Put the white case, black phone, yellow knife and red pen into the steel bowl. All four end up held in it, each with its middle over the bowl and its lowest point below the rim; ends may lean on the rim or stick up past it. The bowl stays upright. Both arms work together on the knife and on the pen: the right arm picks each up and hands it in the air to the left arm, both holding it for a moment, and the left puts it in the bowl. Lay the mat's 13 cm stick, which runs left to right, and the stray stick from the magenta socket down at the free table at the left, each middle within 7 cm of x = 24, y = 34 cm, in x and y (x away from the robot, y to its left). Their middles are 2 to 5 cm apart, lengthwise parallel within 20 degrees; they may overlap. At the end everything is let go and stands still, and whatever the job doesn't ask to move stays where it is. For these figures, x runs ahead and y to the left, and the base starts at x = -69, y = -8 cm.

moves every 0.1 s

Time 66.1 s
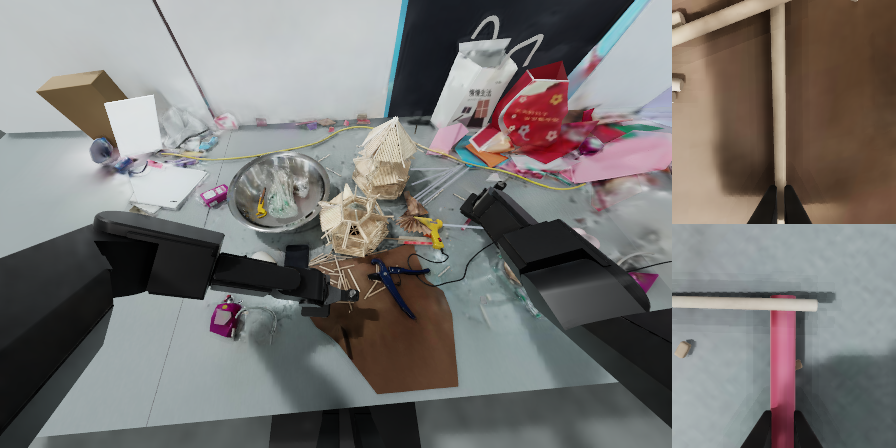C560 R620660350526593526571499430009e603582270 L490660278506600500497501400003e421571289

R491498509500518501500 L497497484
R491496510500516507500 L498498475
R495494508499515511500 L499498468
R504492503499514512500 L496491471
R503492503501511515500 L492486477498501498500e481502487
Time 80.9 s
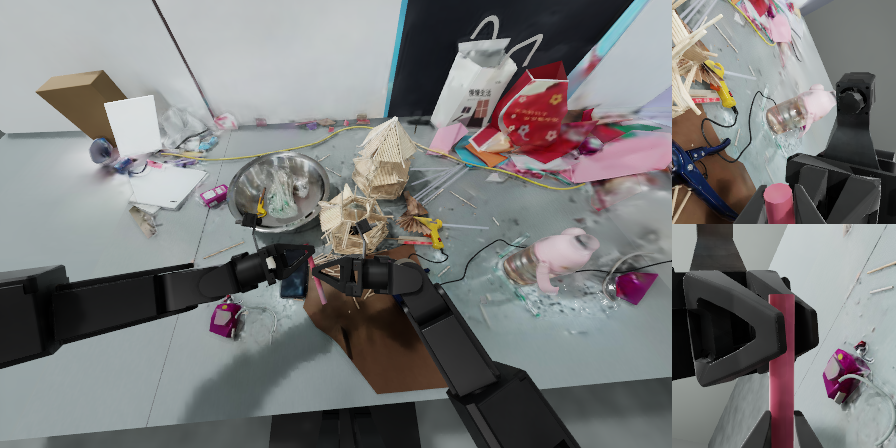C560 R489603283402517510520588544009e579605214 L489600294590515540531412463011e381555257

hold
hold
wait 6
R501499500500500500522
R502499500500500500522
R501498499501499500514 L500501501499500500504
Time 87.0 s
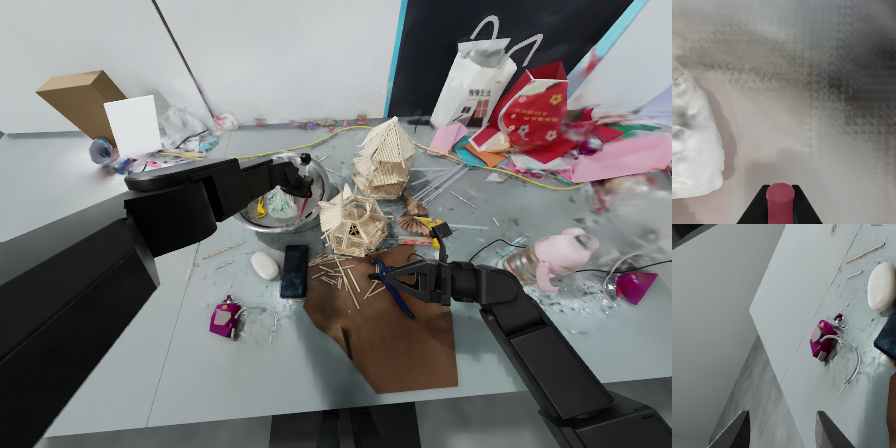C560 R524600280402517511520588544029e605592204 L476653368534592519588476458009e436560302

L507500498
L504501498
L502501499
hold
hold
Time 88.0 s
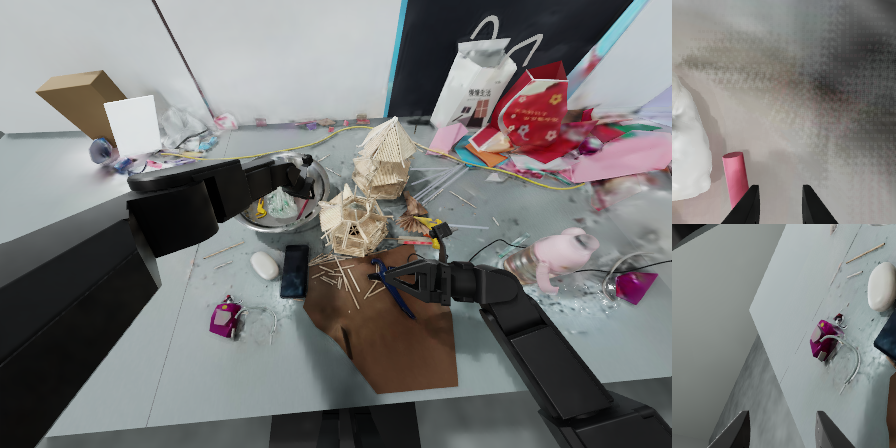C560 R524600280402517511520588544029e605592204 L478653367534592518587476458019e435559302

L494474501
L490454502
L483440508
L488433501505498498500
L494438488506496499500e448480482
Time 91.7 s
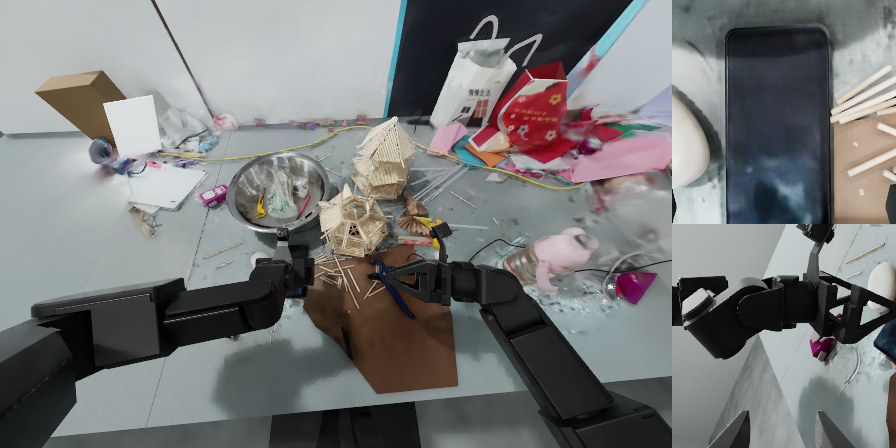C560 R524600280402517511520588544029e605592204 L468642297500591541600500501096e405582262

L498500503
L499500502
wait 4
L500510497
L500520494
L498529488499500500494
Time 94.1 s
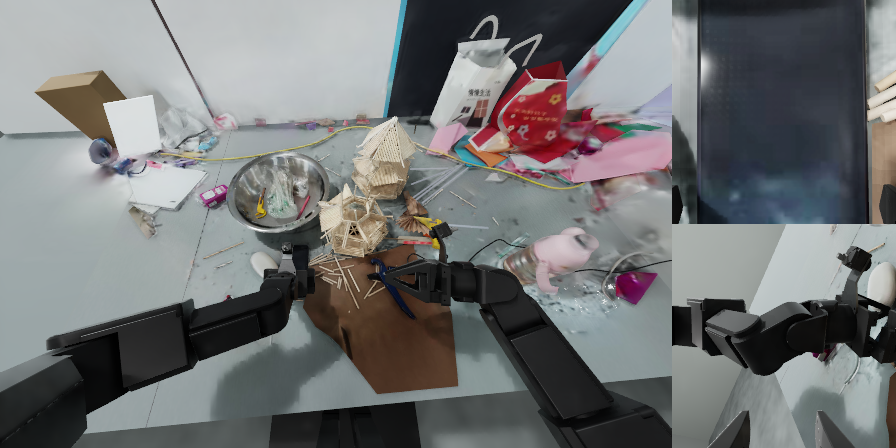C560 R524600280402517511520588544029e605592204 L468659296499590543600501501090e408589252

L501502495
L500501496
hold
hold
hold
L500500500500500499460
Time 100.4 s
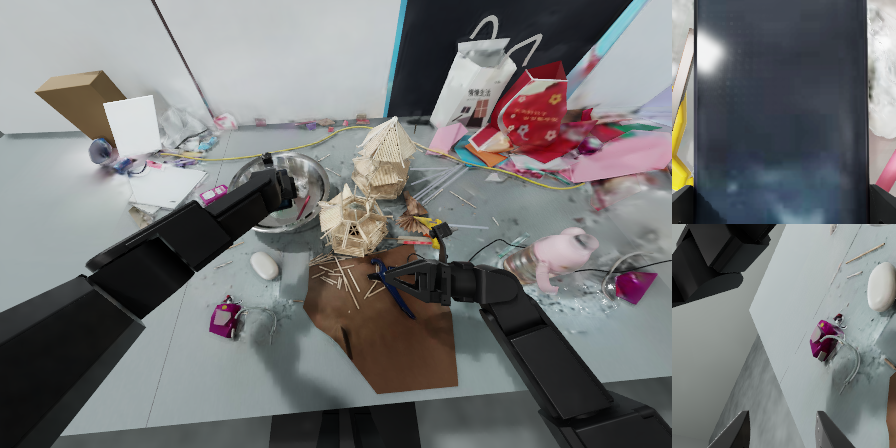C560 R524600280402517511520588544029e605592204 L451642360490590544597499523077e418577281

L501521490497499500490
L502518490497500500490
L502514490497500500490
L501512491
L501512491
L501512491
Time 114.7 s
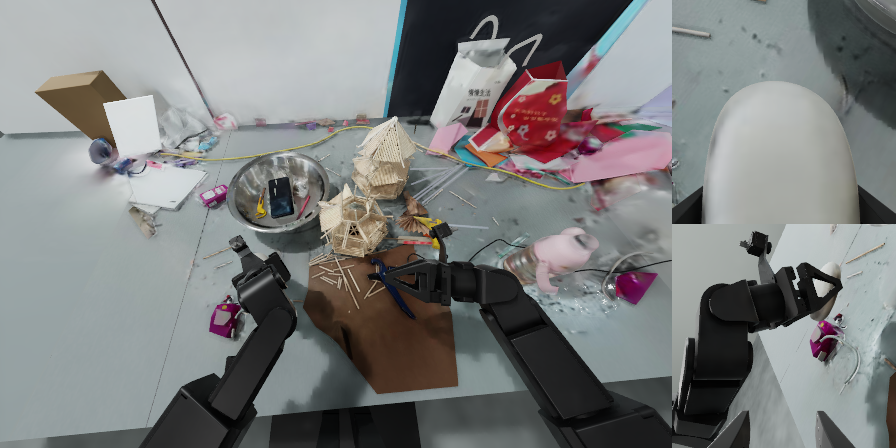C560 R524600280402517511520588544030e605592204 L452631292466583545580501560061e435604210

hold
hold
L500499511
L499499524500502500500
L498498536
L496501537500502501500e505504528
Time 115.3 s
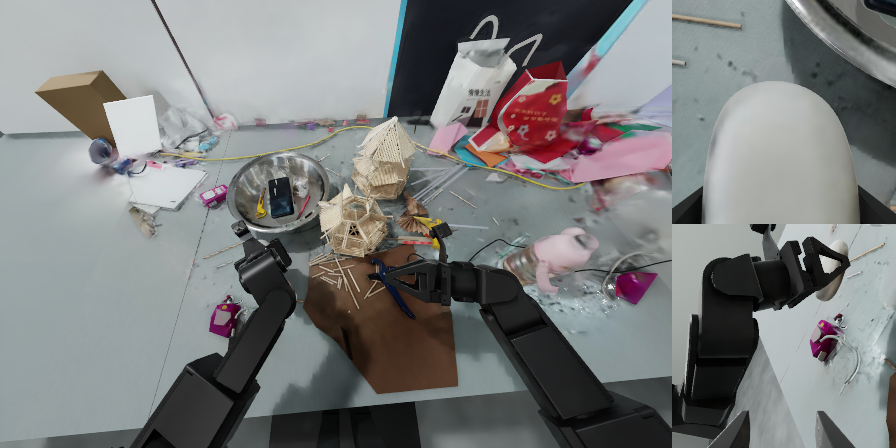C560 R524600280402517511520588544030e605592204 L453629302468582548582499557061e435605218

L496503536499502501500e506503526
L498505534498501500500
L499504536499502501500
L496503537499502501500
L497504521
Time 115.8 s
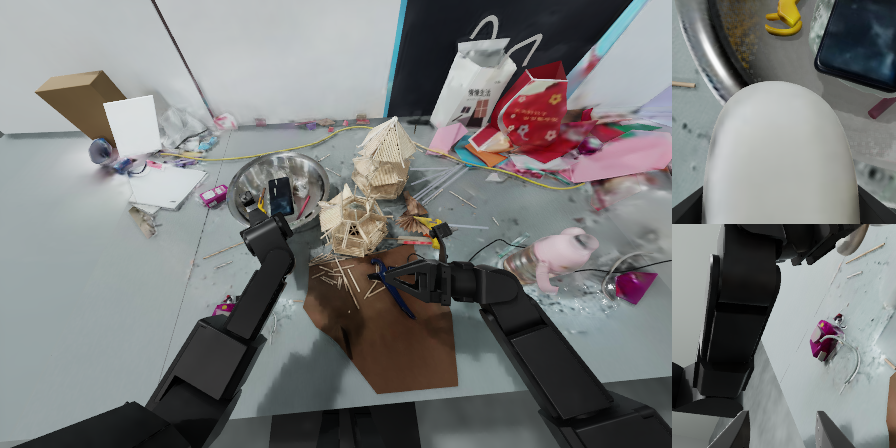C560 R524600280402517511520588544030e605592204 L452628320470582549584498554061e437605233

L496503521499501502500
L497505527498502501500e505498520
L496504537499503501500e505497529
L497501524
L498504520
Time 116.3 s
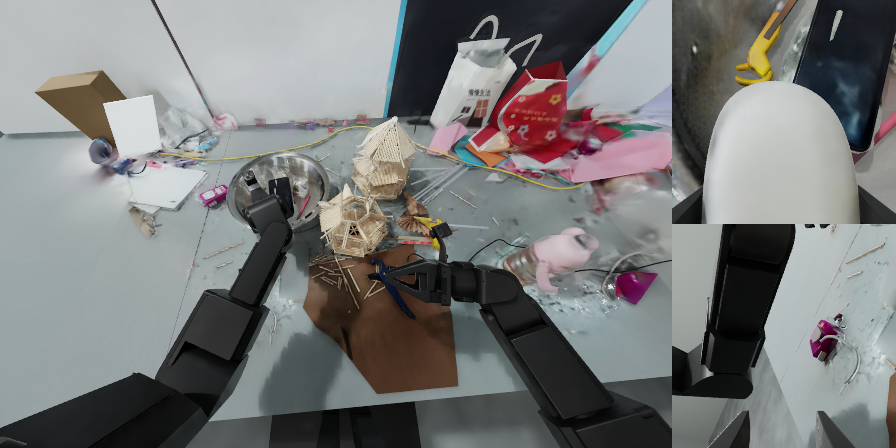C560 R524600280402517511520588544030e605592204 L451627333472581551586499551061e438604243

L498507526497501500500
L498504537498502500500
L496500525
L498505521498501501500
L500508526498503500500
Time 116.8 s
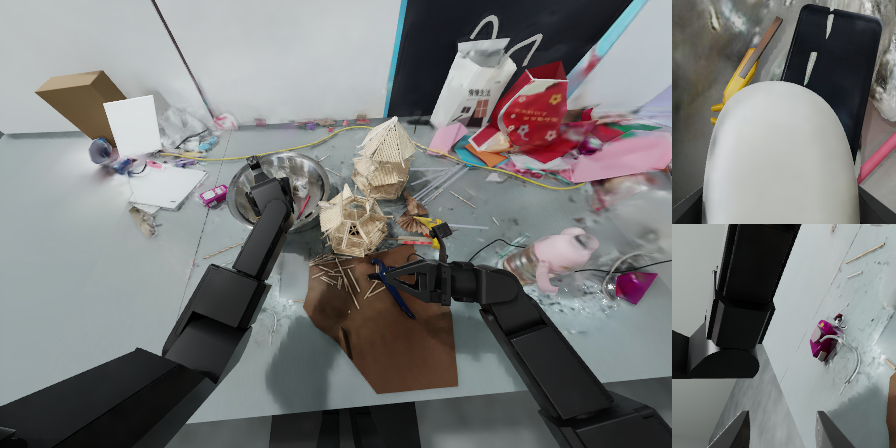C560 R524600280402517511520588544030e605592204 L451628346474582551588499547061e438601254

L498505536
L496499524
L498509521498501500500
L500521523497503500500
L497522522496501501500
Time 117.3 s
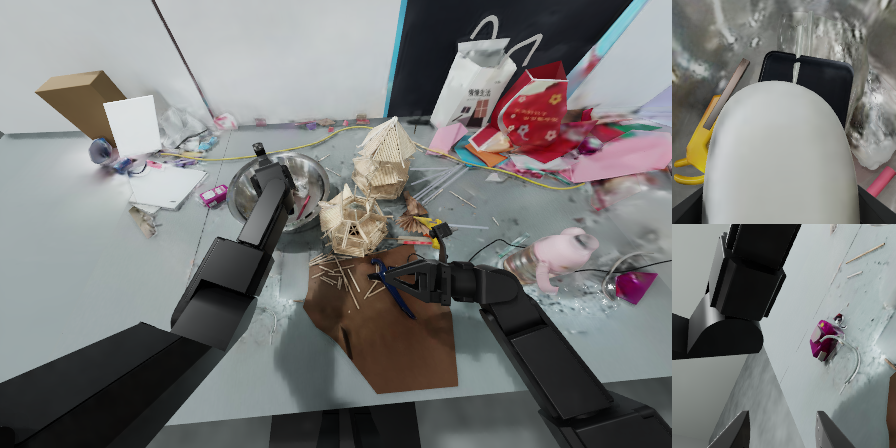C560 R524600280402517511520588544030e605592204 L451630361475582552590499544061e440597264

L497522513
L499528503
L500534496496500500500
L499527495497500500500
L499522495
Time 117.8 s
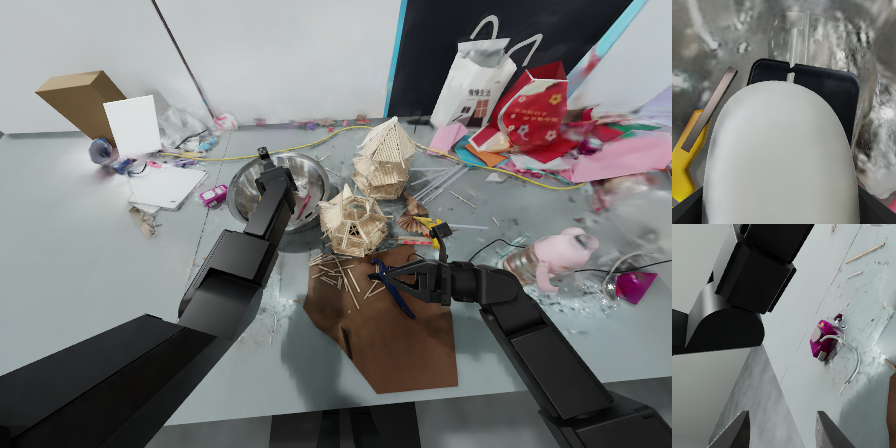C560 R524600280402517511520588544030e605592204 L450637365475581553590499543061e443596267

L499520495
L501520493497499500500
L500516493497499500500
L501515494
L500515495
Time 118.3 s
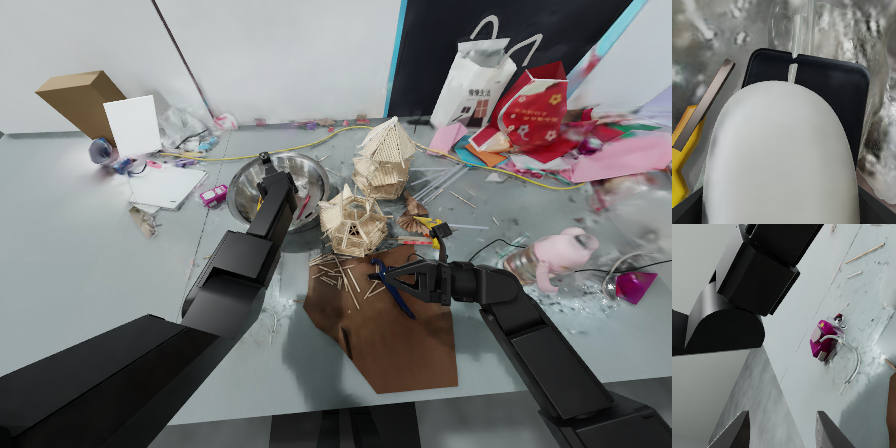C560 R524600280402517511520588544030e605592204 L450642365475581553590499544061e444597267

L500517495
L501516495
L500513495
L500509496
L500507496
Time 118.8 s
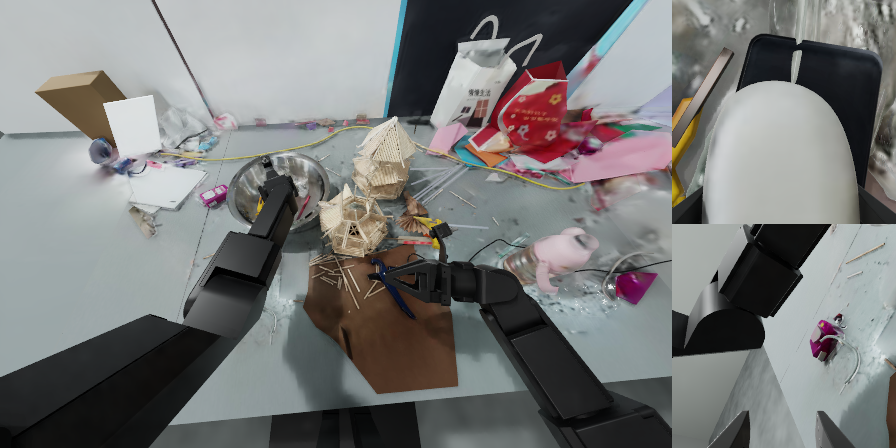C560 R524600280402517511520588544030e605592204 L450645364475581552590500544061e444597267

L501506496
L501506497
L501506497
L500505497
L500503498
L500502498
L500502498
L500502498
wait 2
L500500499500500500523
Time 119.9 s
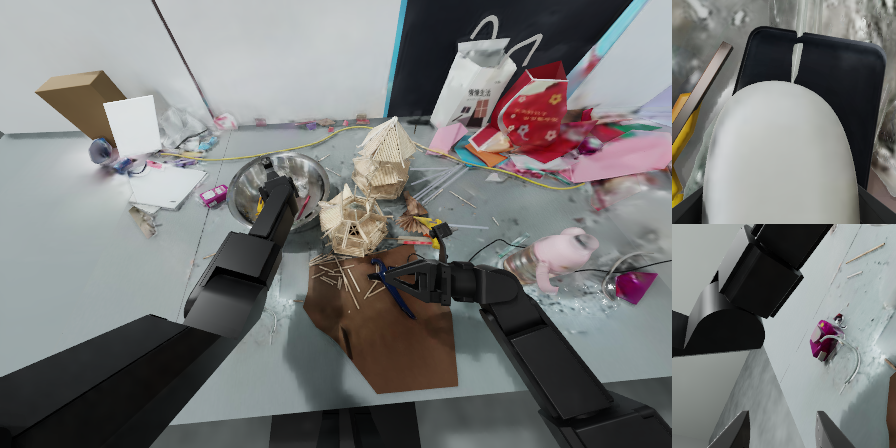C560 R524600280402517511520588544030e605592204 L450646364475582551590500544061e444597267

L500500500500500500523
L500499500500500500516
hold
L500486500
L500473500
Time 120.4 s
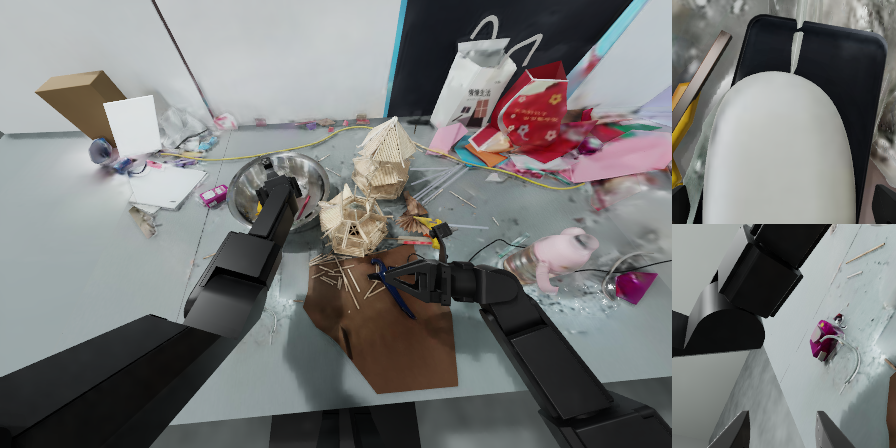C560 R524600280402517511520588544030e605592204 L451644363476584549589499545083e443597267

L496453500502504501500
L492444496501507502500
L478457487501512504494
L476477477498516504494
L475497466495517504492
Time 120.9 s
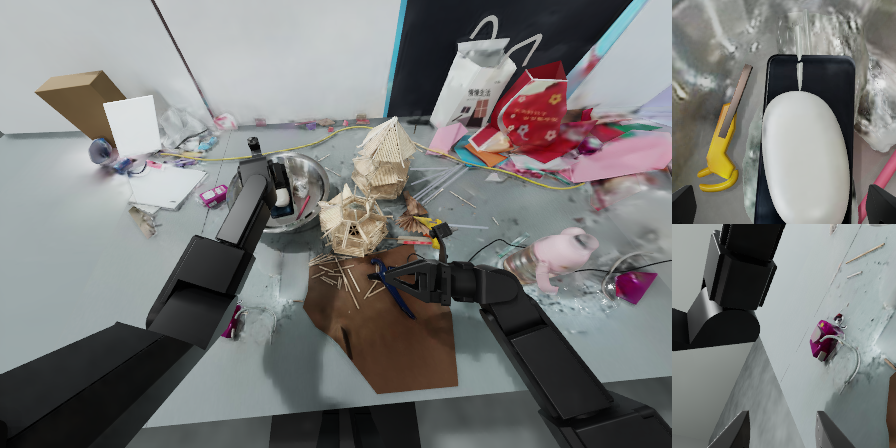C560 R524600280402517511520588544030e605592204 L446627357484585550596502527076e429595262

L476502467495518504500
L477499470495518504492
L476496472496517504494
L476497470495517504491
L475500468495517504494
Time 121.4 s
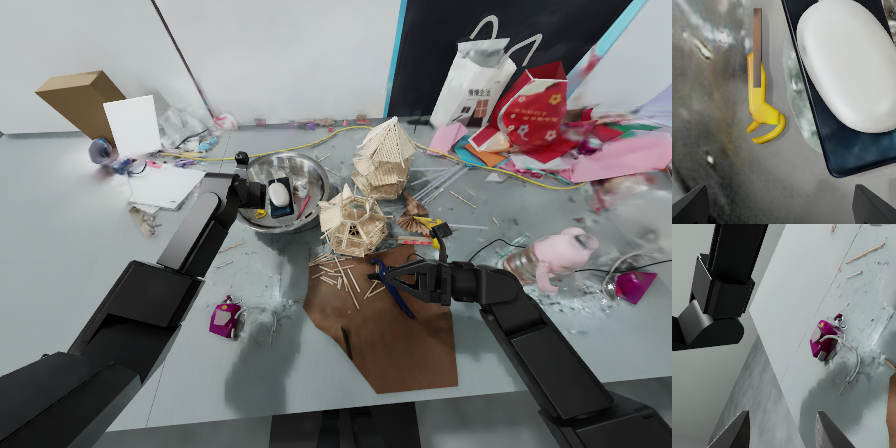C560 R524600280402517511520588544030e605592204 L437627343497590544600506494063e409590250

L475500470495517504492
L473499470495517504495
L473498471495517504492
L473500470494517504494
L475504471494516504491
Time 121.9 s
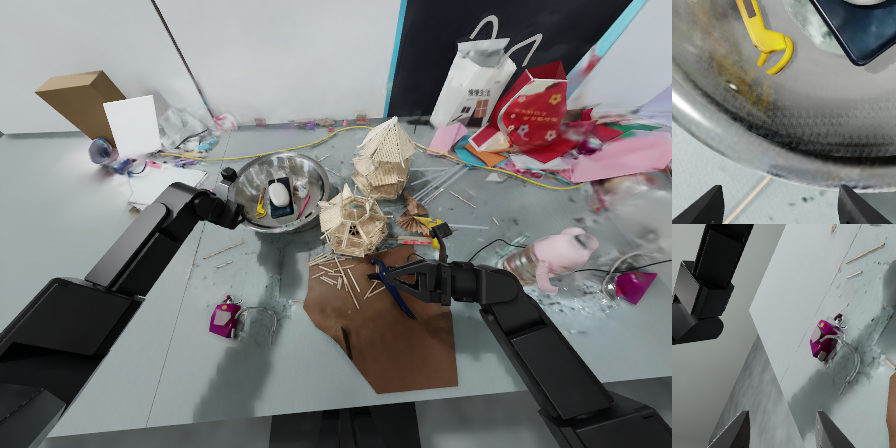C560 R524600280402517511520588544030e605592204 L427627330507593535592508462050e393579241

L476507473494516505494
L478513472494517504492e475471492
L477518472493517504495e478472495
L474525471491516506493
L476528474491515505500
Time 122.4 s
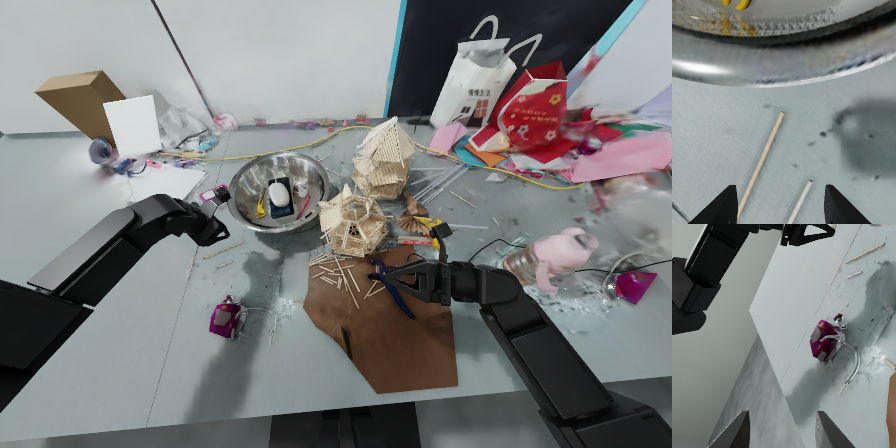C560 R524600280402517511520588544030e605592204 L420633319513596524575507434038e383568238

L479529475492516504492
L478526480493514505495
L480516489495508504500
L484511495497507503495
L485509495498508503495
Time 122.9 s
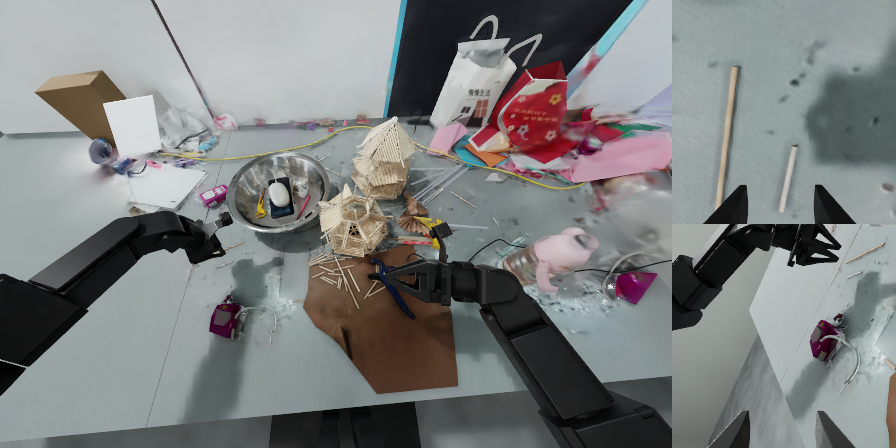C560 R524600280402517511520588544030e605592204 L416643311515598513558502419028e381565239

L485510493497507504500
L486508495498505504500
L489505498499504503500
L490502499499503502500
L490501500499503502500
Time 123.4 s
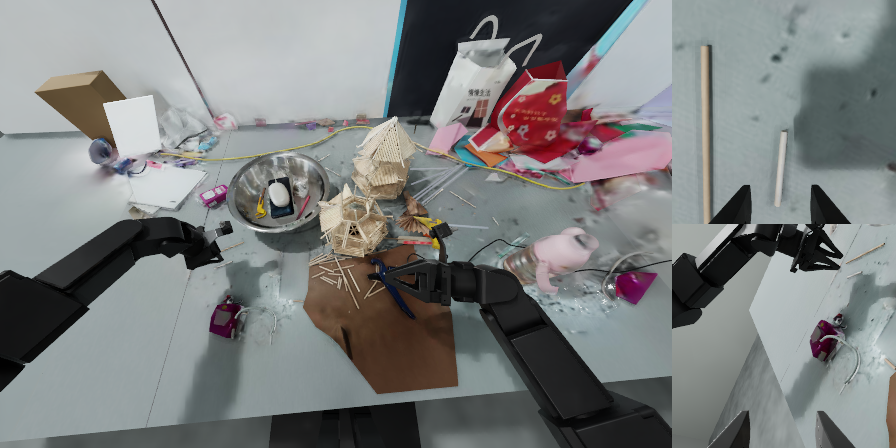C560 R524600280402517511520588544030e605592204 L414647308514599508551500414027e381564241

L489502499499503503500
L488503499499503503500
L489504498499504503500
L489502499499502503500
L492499501
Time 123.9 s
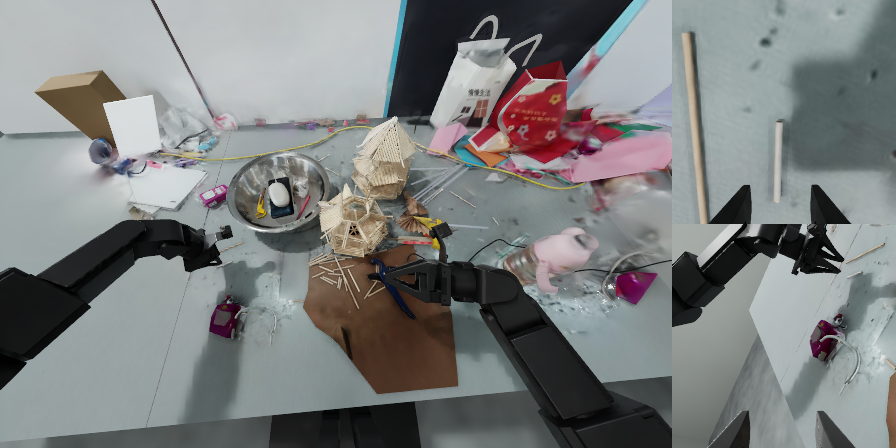C560 R524600280402517511520588544030e605592204 L412649306513599506547499412027e381564242

L493498502
L493498502
L493498502
L493498502
L494498502
L496499501
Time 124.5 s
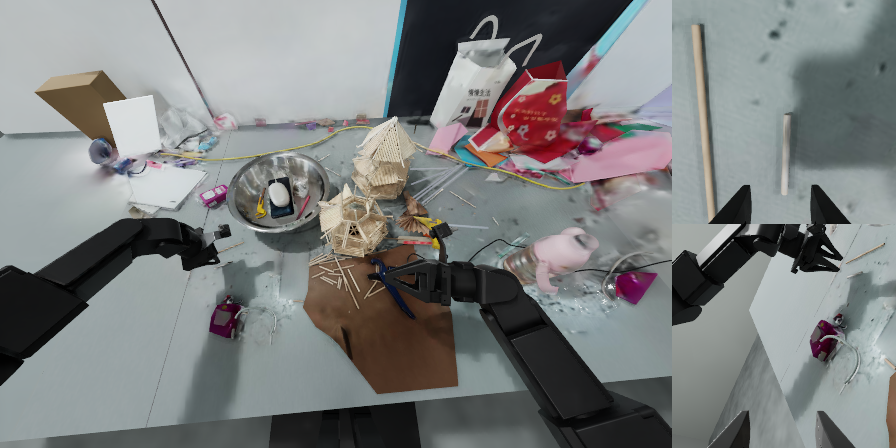C560 R524600280402517511520588544030e605592204 L411649307512599506547500412027e381563242

hold
hold
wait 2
L499510499500502500500
L499518497
L501519496499501499500
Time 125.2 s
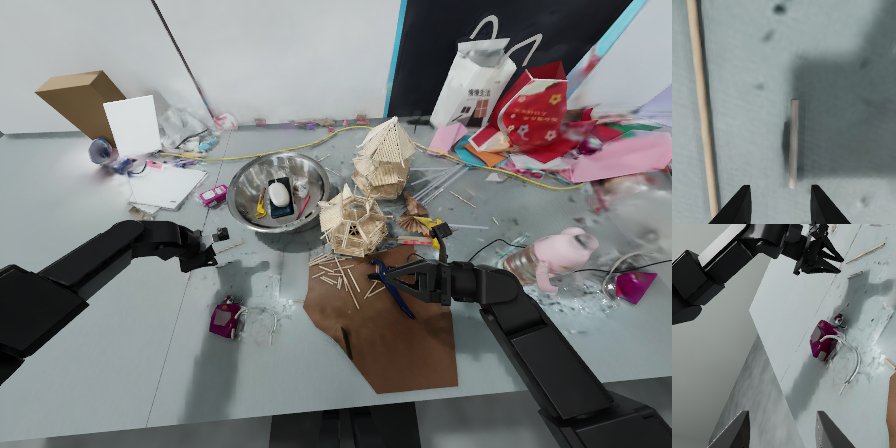C560 R524600280402517511520588544030e605592204 L408652306511599506545501411027e381563243

L507518497
L508515499
L506512500
L506510500
L506509500
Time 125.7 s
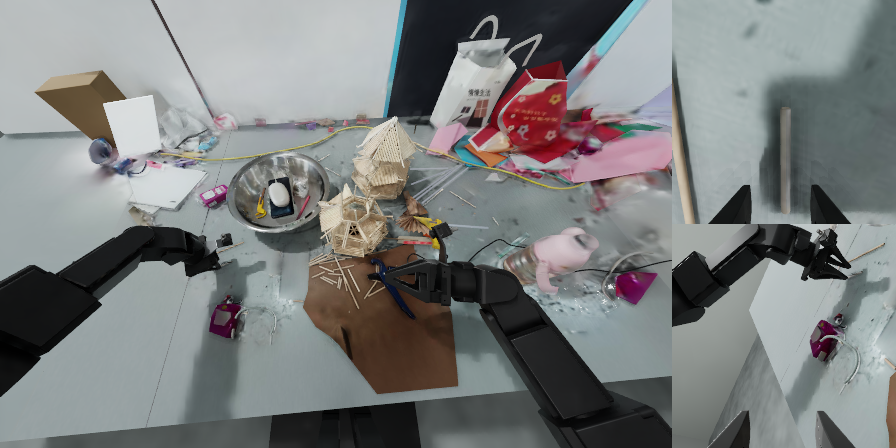C560 R524600280402517511520588544030e605592204 L408658305511599506544500410027e383566244

L507509501
L507509501
L507509501
L507507500
L507504501
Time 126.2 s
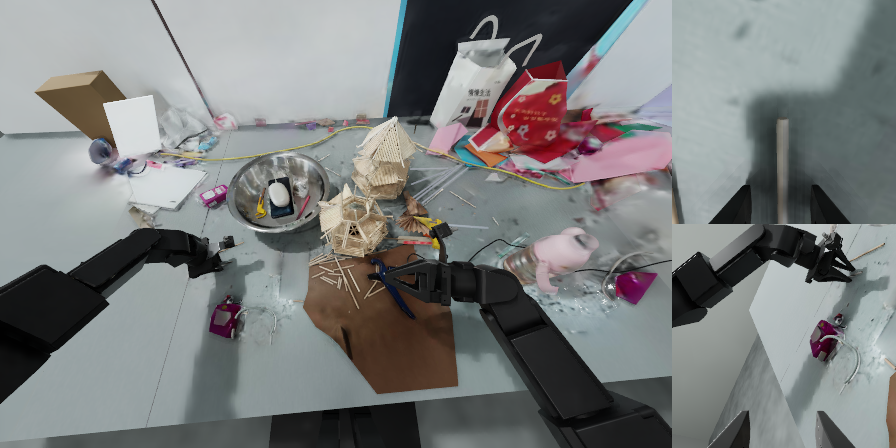C560 R524600280402517511520588544030e605592204 L408661305511599505544500410027e384567245

L506502502
L506502502
L506502501
L507502501
L507502501
L507502501
L507502500
L506502500
L505502499
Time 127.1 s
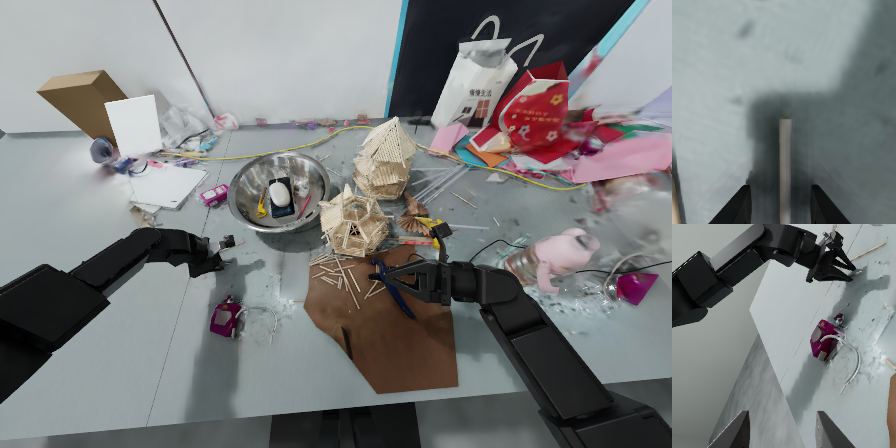C562 R525604275402517512520588544030e605595199 L409664302511599505543500410027e385571242

L505502499
L505501499
L505501499
L505501499
L505502499
L505502499
L505501499
L505501499
L505502499500501499494
L505502499500501499494
L505502499500501499488
L504502499500500500488
L503502498499500500490
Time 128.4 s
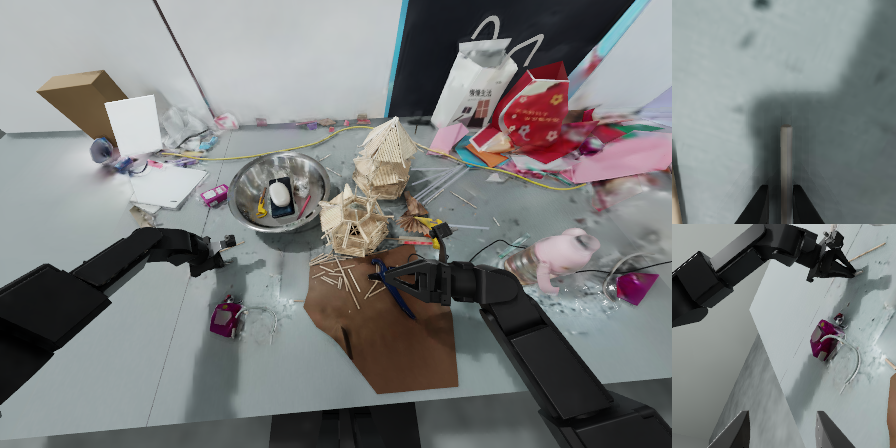C562 R525604275402517512520588544030e605595199 L410664303512599506542500409009e385571242

L500500500500500500493 B500500500
L500500500500500500495
hold
hold
L499495501
L499490504500500500504
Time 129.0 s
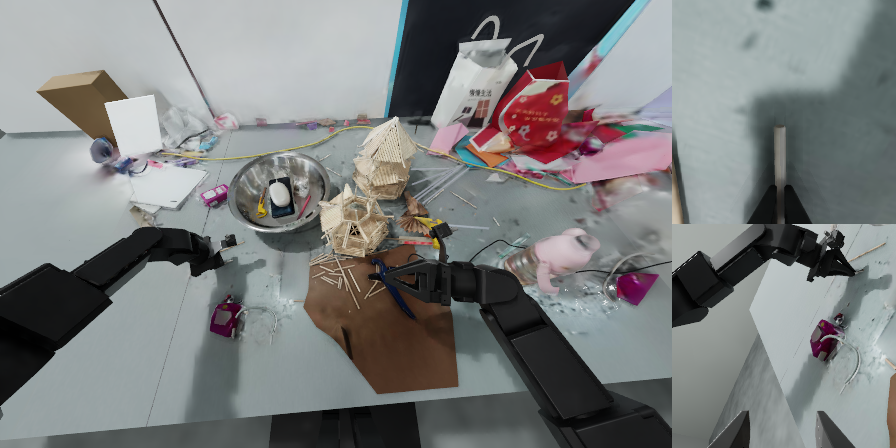C562 R525604275402517512520588544030e605595199 L410664303511599506543500410003e385571242

L498490509
L497491512
L497493512
L497499506
L495504502
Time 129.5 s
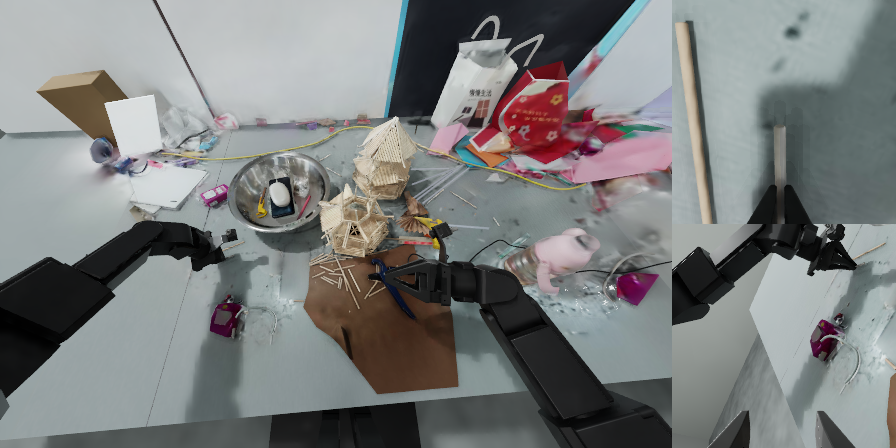C562 R525604275402517512520588544030e605595199 L411663306512599506542501409003e386571244

L494505501
L494505501
L495502501
L495499501
L496499500
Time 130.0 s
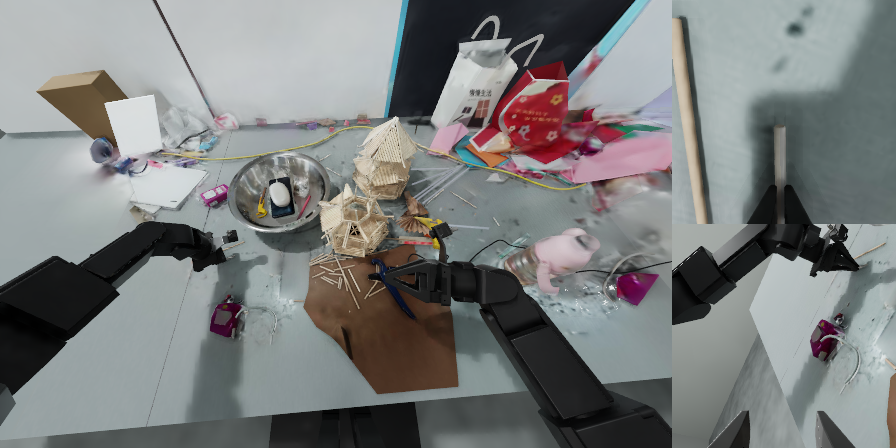C562 R525604275402517512520588544030e605595199 L411664306512599506542500409003e386572245

L496499500
L496499500
L496499500
L496499500
L496499500
L496500500
L496499500
L497500500
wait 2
L499500500500500500514
L498500500500500500513
L498500501500500501509
L497500503
L497489503
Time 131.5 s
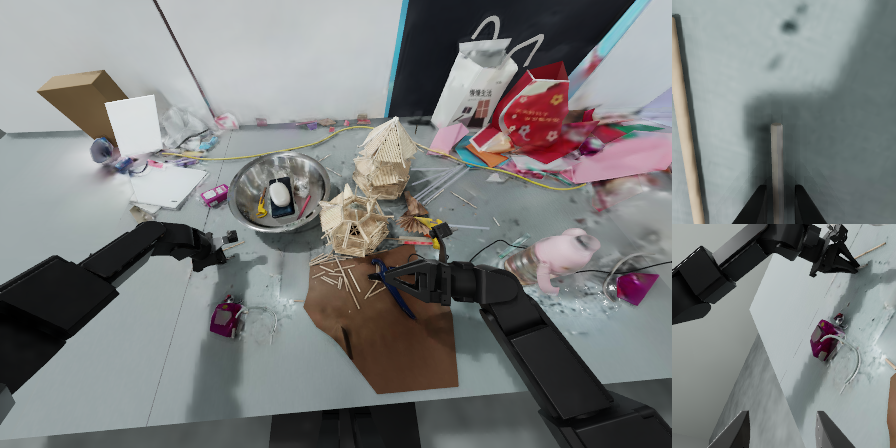C562 R525604275402517512520588544030e605595199 L410664306511599505542500409013e386571245

L497479502
L496464499
L493455497
L488455492
L487460486
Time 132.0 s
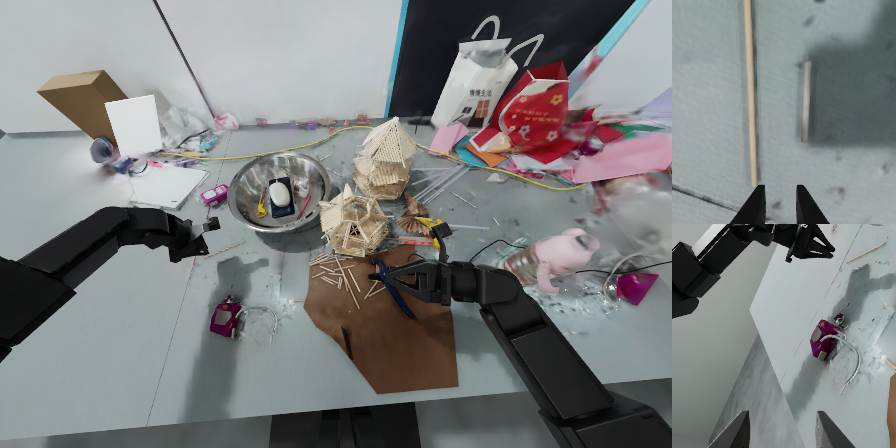C562 R525604275402517512520588544030e605595199 L404646307510599507544501410014e379562241

L491471485
L495478489
L503490491
L506497492
L507501492
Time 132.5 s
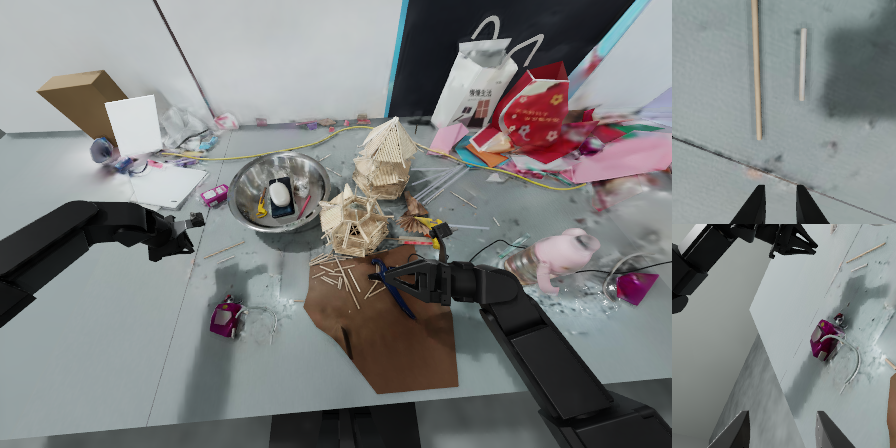C562 R525604275402517512520588544030e605595199 L401639305510599507543502410014e376556238

L506501493
L506500494
L506500494
L504500495
L501500497
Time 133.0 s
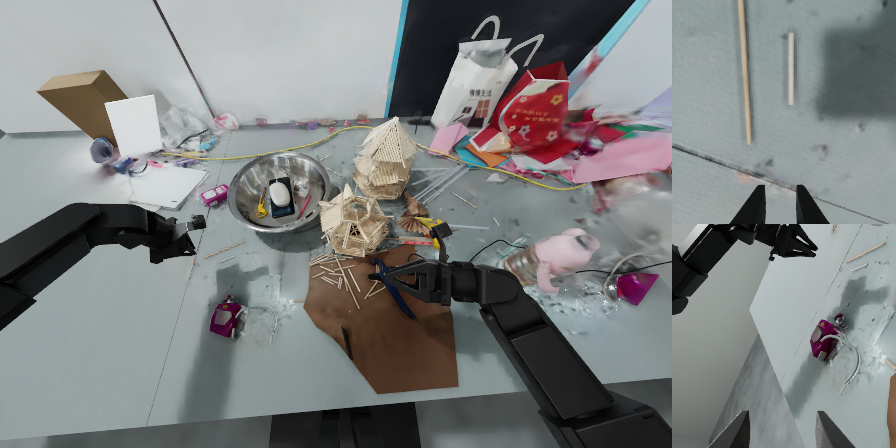C562 R525604275402517512520588544030e605595199 L402639304511599506542501409014e376556237

hold
hold
hold
hold
hold
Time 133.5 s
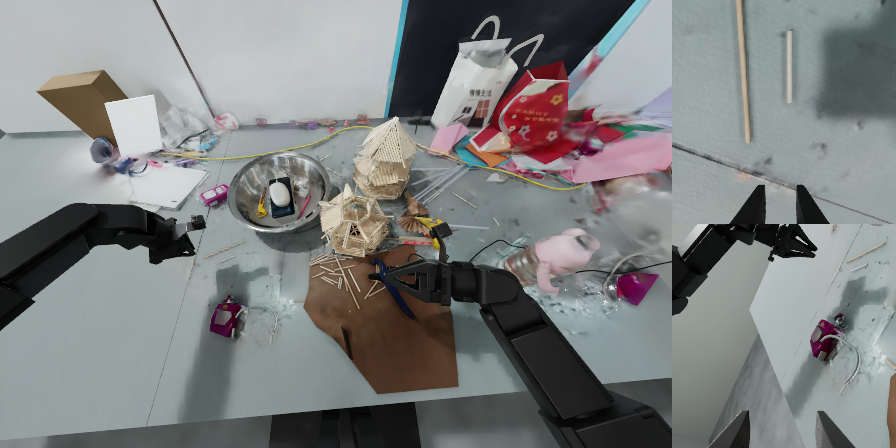C562 R525604275402517512520588544030e605595199 L402639303511599506542501409014e375556237

hold
hold
hold
hold
hold
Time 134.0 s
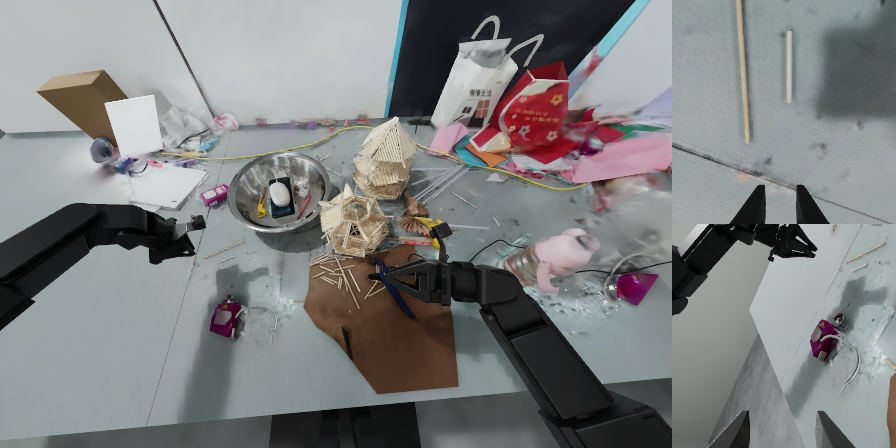C562 R525604275402517512520588544030e605595199 L402639303511599506542501409014e375556237

hold
hold
hold
hold
hold
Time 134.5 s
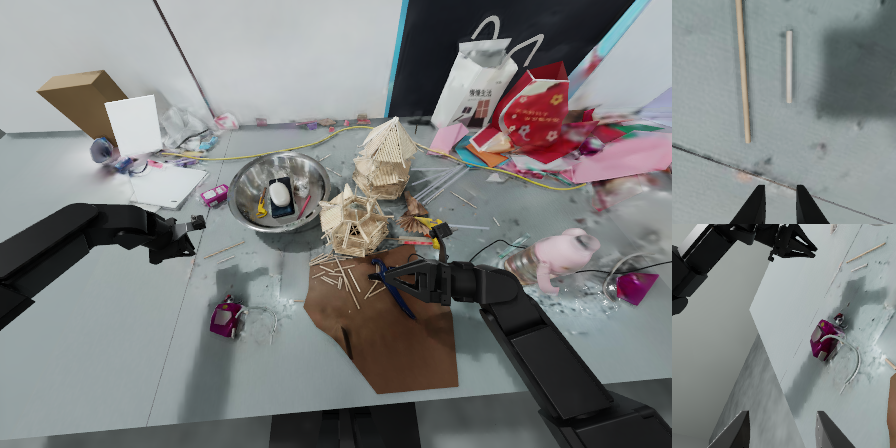C562 R525604275402517512520588544030e605595199 L402639303511599506542501409014e375556237

done
